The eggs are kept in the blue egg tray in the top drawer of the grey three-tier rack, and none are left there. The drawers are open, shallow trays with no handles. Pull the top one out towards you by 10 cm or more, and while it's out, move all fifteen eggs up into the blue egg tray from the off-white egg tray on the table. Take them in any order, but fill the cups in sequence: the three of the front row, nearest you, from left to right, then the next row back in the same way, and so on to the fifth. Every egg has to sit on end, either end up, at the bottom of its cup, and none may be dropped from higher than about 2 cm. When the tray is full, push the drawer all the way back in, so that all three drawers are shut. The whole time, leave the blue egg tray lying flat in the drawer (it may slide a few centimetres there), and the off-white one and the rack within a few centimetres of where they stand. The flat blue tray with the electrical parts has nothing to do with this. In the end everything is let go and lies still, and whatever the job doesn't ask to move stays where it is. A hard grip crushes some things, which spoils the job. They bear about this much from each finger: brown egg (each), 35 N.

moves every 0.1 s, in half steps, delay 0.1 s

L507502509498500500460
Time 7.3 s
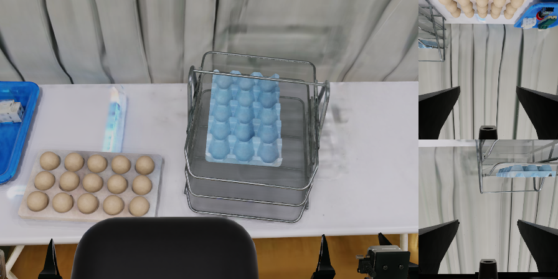C554 R557654320495511599400500495086 L435653316501516599400502501085

L515502515496500500460
L532502534492500501460
L545498551488500501472
L563494575480500503484
L574496589472498502495
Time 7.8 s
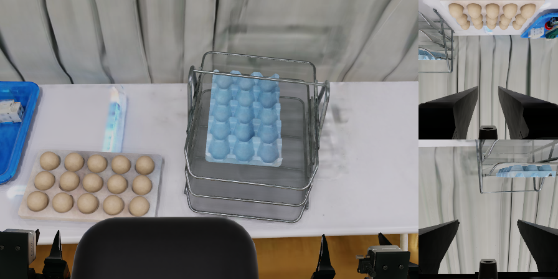C554 R557654320495511599400500495086 L446657325505531595400500505025

L582502596462500501500
L584512594454500503500
L586524590448502504500
L584532584441504506500
L585534582441504506500
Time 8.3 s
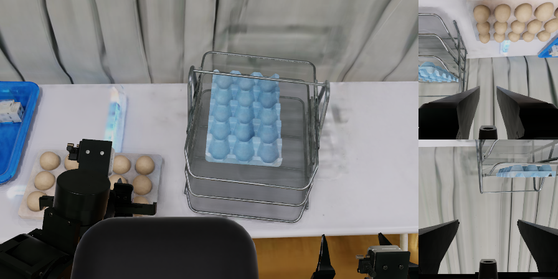C554 R557654320495511599400500495086 L467658350505563577400499508025

L589536578440506504500
L585542574444506504500
L581542570447504506500
L568540555457504507500
L555538542466502506500
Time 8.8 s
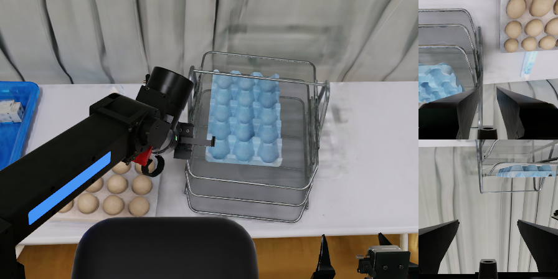C554 R557654320495511599400500495086 L489663371506588548401500513025

L536530525476500504500
L521526511484500503500
L506518500490500503500
L500514498
L498514498
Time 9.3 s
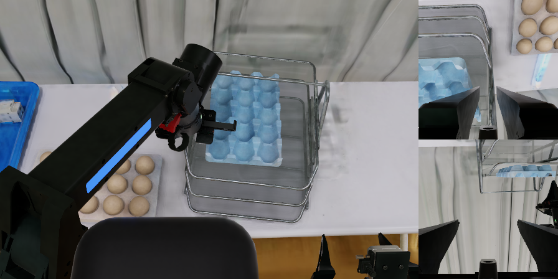C554 R557654320495511599400500495086 L494666376505592539401500513025

L500514498
L500514498
L500514498
L498510500
L500504500
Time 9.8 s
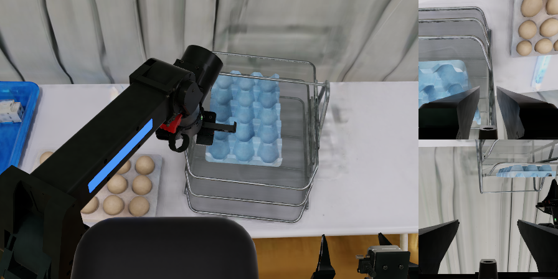C554 R557654320495511599400500495086 L494667375505593538401500513025

hold
hold
L500510500
L500516500
L502530500
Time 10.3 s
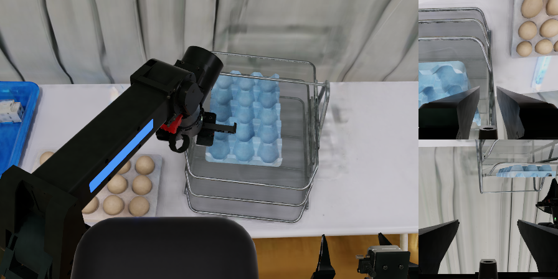C554 R557654320495511599400500495086 L494669375504593537401499513025

L502538500
L504532502
L504518504
L504504504
hold
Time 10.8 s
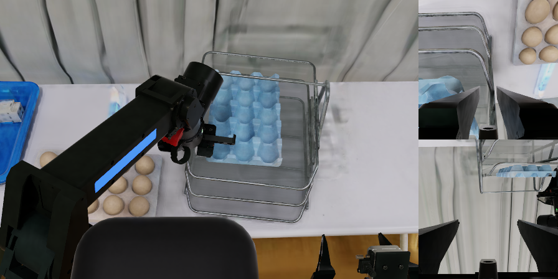C554 R557654320495511599400500495086 L495676375504593537401499513025

L502496502
L502496502
L500496502
L500496502
hold
hold
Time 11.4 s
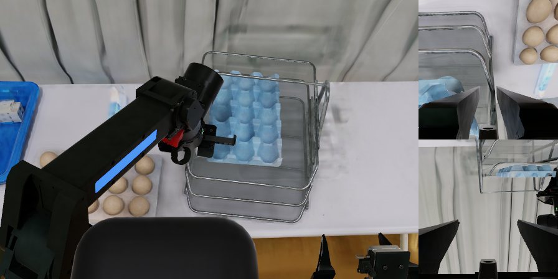C554 R557654320495511599400500495086 L495676375505593537401500513025

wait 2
L500500500500500500476
L500500500500500500476
L502500500500500498489
L504500498502502500492
L504500498502502500492
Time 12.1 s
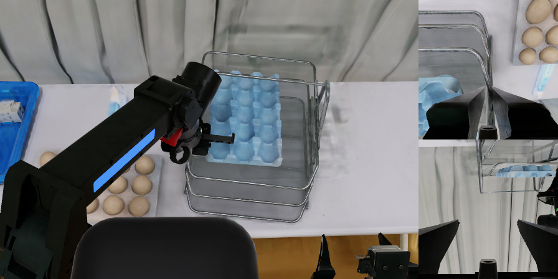C554 R557654320495511599400500495086 L494676375505593537401501511010

L504500500502502502492
L502500494
L501500490500502502492
L500500476498502502492
L498500464496502502492
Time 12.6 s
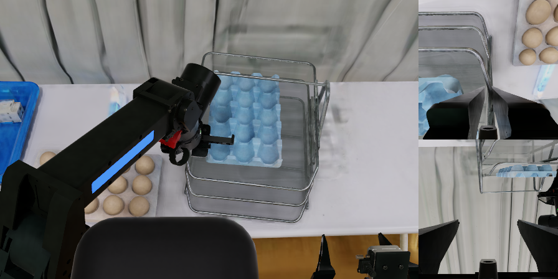C554 R557654320495511599400500495086 L494676374505593538401501512010

L496500446492502501492
L493500431490502503492
L492500417488502503492
L490500411486502503492
L488500411486502503492
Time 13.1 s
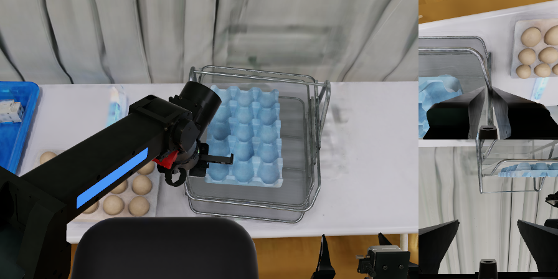C554 R557654320495511599400500495086 L493676359504594533401501511009

L486500411486502503492
L486500415486502503492
L487500421486502503492
L489500433488502503492
L488500443490502503493
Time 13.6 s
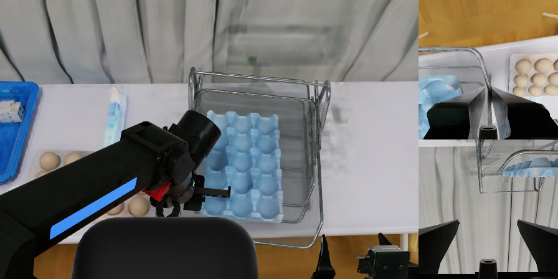C554 R557654320495511599400500495086 L491675343504597526401501511009

L489500459492502501493
L490500469492502501493
L491500479494500502493
L493500485
L493500487
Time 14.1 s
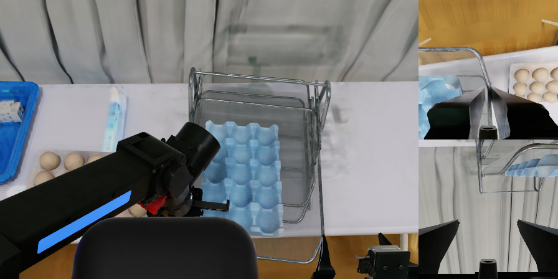C554 R557654320495511599400500495086 L491675338504597524401501512008

L493500487
L493500487
L493500489
L493500489
L492500493
L494500496
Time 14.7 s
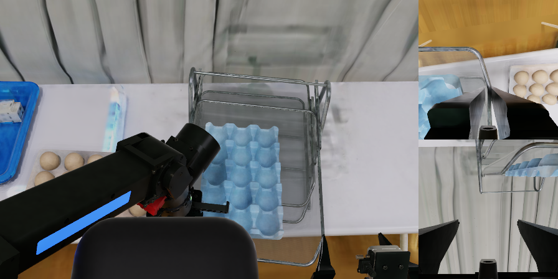C554 R557654320495511599400500495086 L491675337504597522401502512008

L494500500
L496500502
L496500502
L496500502
L496500502
L496500502
L496500502
L496500502
L496500502
hold
L496500502502502502519
L498500500502502502519
L502500502500498498513
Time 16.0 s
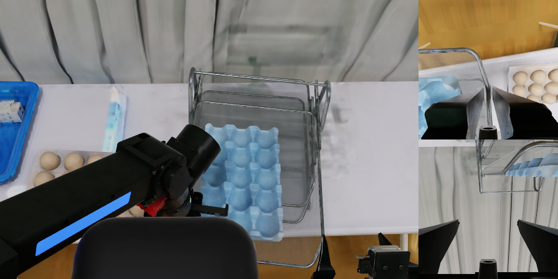C554 R557654320495511599400500495086 L488675336500597522401497514024

L514502501499496492500
L514502501499496492500
L512500503500498494500
L510500503
L508488505
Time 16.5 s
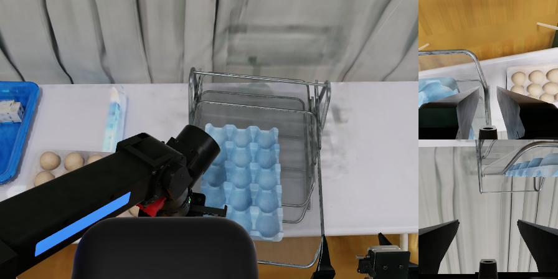C554 R557654320495511599400500495086 L489675336502598522401499514025

L506476504
L485456507500504498500
L465444510500510498500
L422476523504522498500
L389516532506534498500
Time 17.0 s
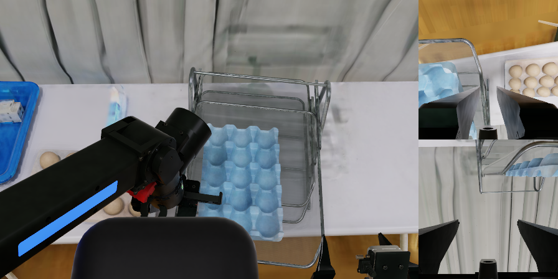C554 R557654320495511599400500495086 L484667339506597523402502518025

L373548537506546498500
L381550540510554495500
L387548542513560491500
L389548544515562491500
L389552542515564493500
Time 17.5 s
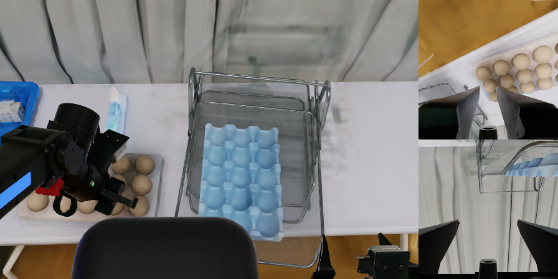C554 R557654320495511599400500495086 L451680349518595524413504550025

L391556539513564493500
L393552539513560491500
L393550541513556491500
L410544532509544493500
L426540521507536492500
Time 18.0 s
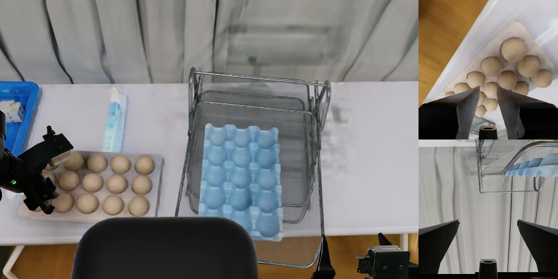C554 R557654320495511599400500495086 L422694360531593522439501579025

L457524511505524492500
L476516504502516494500
L498504502500510494500
L506500498498506494500
L510500495498504494500
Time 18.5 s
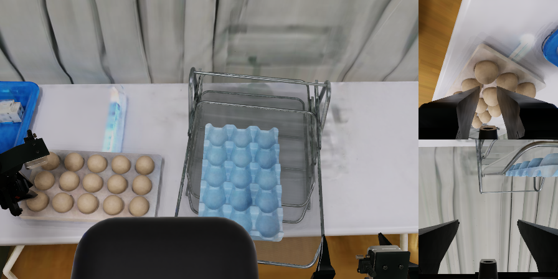C554 R557654320495511599400500495086 L414697362534592521448500585025

L508500495
L508500497
L508500495
L506500496
hold
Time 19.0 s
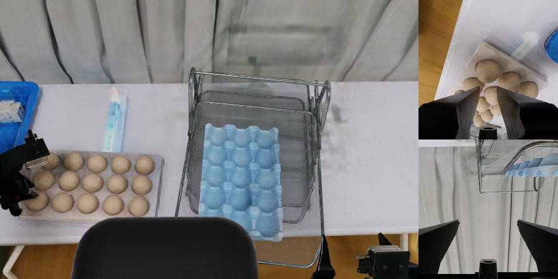C554 R557654320495511599400500495086 L415697362536591520449501586025

hold
hold
hold
L498504498500500500529
L498506496500500500529
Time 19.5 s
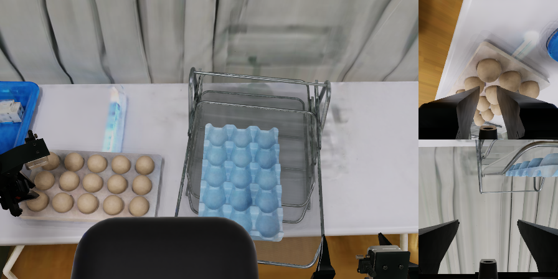C554 R557654320495511599400500495086 L415697362537591520449502586038

L498518498500500500516
L500530500
L500538500
L500538500
L500528502
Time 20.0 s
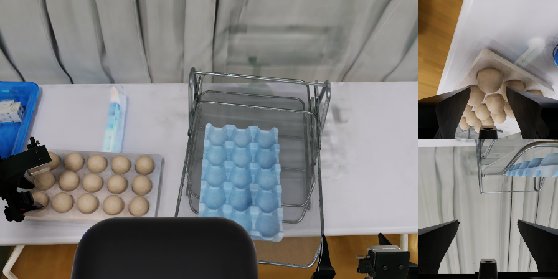C554 R557654320495511599400500495086 L415704361537591519449503586054

L500518502
L500510502
L500506500
hold
hold
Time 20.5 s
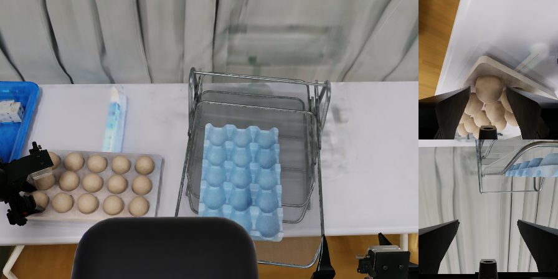C554 R557654320495511599400500495086 L415706361537591520449502586054

hold
hold
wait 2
L502500500500500500494
L502500500500500500494
L500500500500500500488
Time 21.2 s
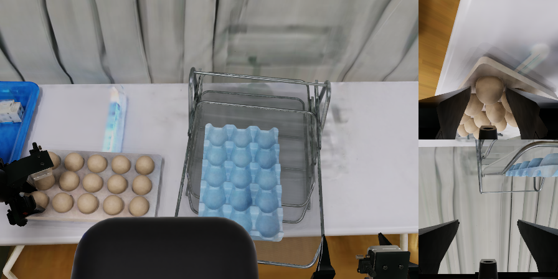C554 R557654320495511599400500495086 L415706361537591520449502586049

L500498502500500500488
L500498500500500500488
L500500500500500500488
L502500500500500500494
L500500500500500500494
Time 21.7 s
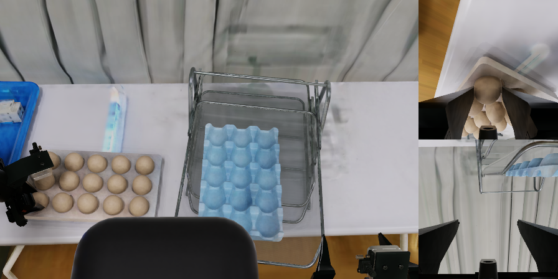C554 R557654320495511599400500495086 L415706361537591520449502586040

L500488502500500500494
L500476504500500500504
L504446504
L506418504
L541404491
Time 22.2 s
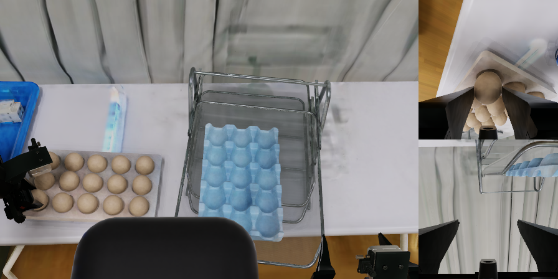C554 R557654320495511599400500495086 L416699361537591519449502586040

L576406475500502500500
L605420463498504500500
L613430460498504502500
L609436459498502502500
L609436463498502502500
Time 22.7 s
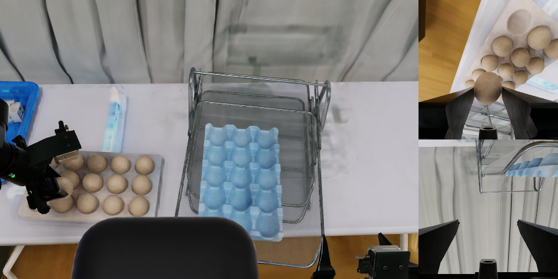C554 R557654320495511599400500495086 L440679354538591518455501589040

L609438465498502502500
L611438464500502502500
L611440464500502502500
L613444464500502502500
L613448466500502502500
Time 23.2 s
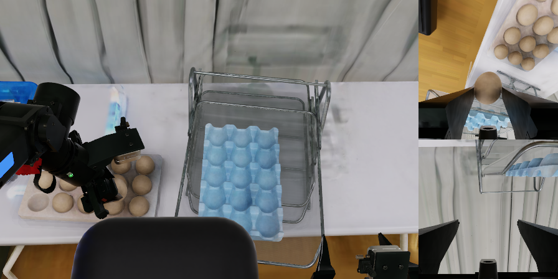C554 R557654320495511599400500495086 L469665344539591514461502592040

L616450468
L616462468502498502500
L618472470502498502500
L602486477502498500500
L585498482
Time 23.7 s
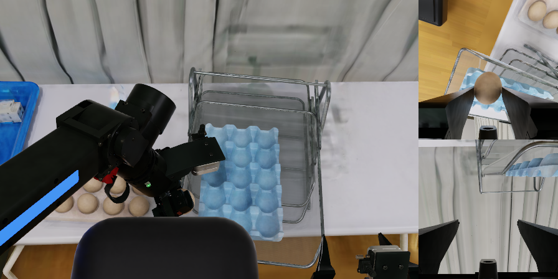C554 R557654320495511599400500495086 L498658334539592511465503594040

L554502496504496500500
L536498504506496500500
L515494509506496500500
L505492512506496498500
L501492514506496498500
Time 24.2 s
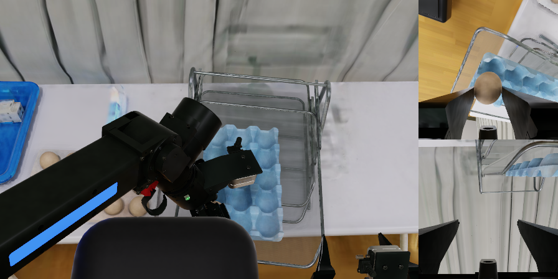C554 R557654320495511599400500495086 L506660332538592511465503594040

L501492512506496498500
L501492510506496498500
L499492510506498500500
L499494508
L500496504
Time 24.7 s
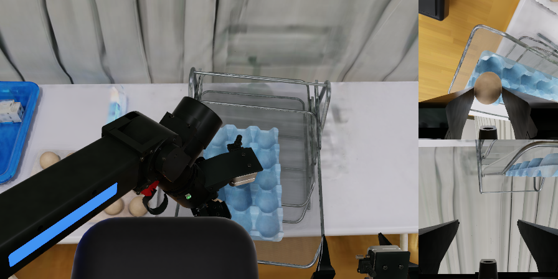C554 R557654320495511599400500495086 L506659333537592513464502593040

L500496502
L500496502
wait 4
L500516500
L500534498
L498546498
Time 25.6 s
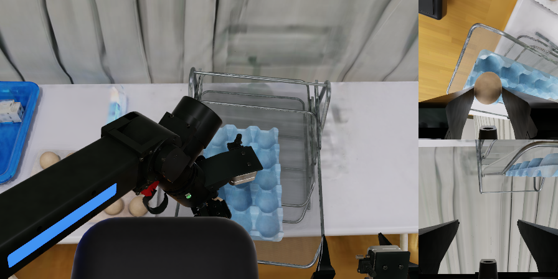C554 R557654320495511599400500495086 L506661333538592514464501593040

L498548498
L500538500
L500530500
L500518502
L498512500
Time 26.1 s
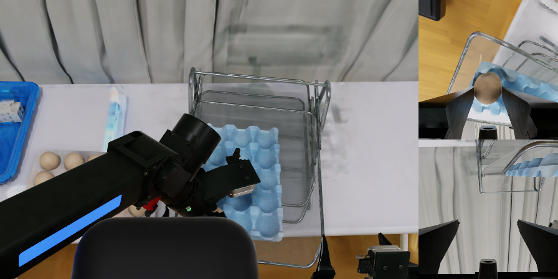C554 R557654320495511599400500495086 L506668333538591515463500593040

L496508498
L496508498
L496508498
L496508498
L498508498
L498506498
hold
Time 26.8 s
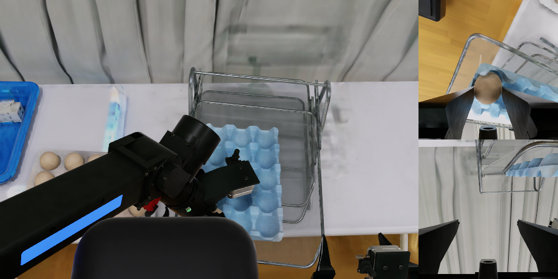C554 R557654320495511599400500495086 L506668333538592514463501593040

hold
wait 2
L500500498498500500514
L500500498498500500507
hold
hold
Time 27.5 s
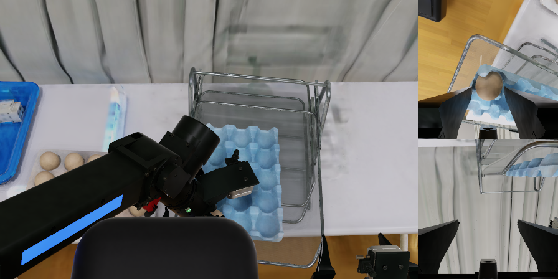C554 R557654320495511599400500495086 L506669333538592514463501593047

hold
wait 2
L502488504
L504478504
L491458507
L477444508500498498500
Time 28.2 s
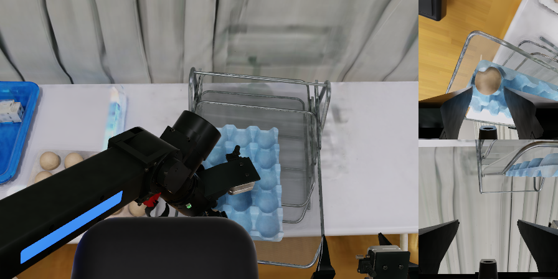C554 R557654320495511599400500495086 L506665334538592513463502593047

L434470520
L398504527502500496500
L377538534502500498500
L383548534504500496500
L393550537507502492500
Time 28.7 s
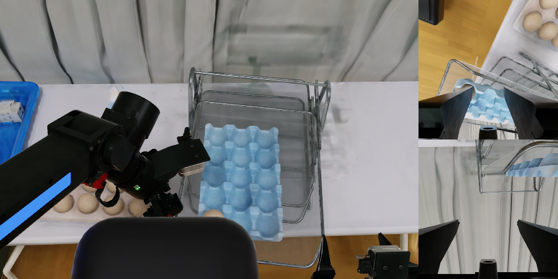C554 R557654320495511599400500495086 L482667341539591515459503591047

L395552539507502492500
L395556541507502492500
L395560537507502492500
L397560537507502492500
L399562537505502492500
